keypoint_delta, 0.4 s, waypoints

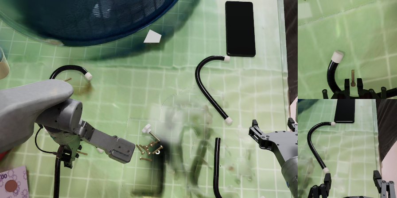R 267 850 298, -6 58 81, 100 2 6, 70. L -171 952 273, 0 100 0, -28 0 -96, 13. Camera 965, 0 92 39, 100 0 0

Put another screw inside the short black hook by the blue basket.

L505476499500500505497500496
